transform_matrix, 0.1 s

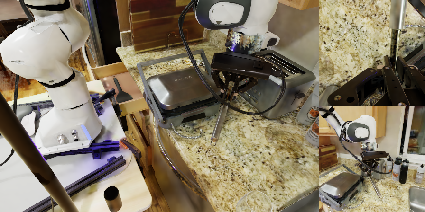R 443 -207 246, 0 0 -100, -66 75 0, 12. Camera 38 -569 664, 31 67 -68, 91 -42 0
matrix: -0.749 -0.663 0.000 0.443 -0.663 0.749 0.005 -0.207 -0.003 0.003 -1.000 0.246; gripper: 0.012

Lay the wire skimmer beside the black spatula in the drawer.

matrix: -0.647 -0.763 0.001 0.486 -0.763 0.647 0.006 -0.057 -0.006 0.003 -1.000 0.254; gripper: 0.001
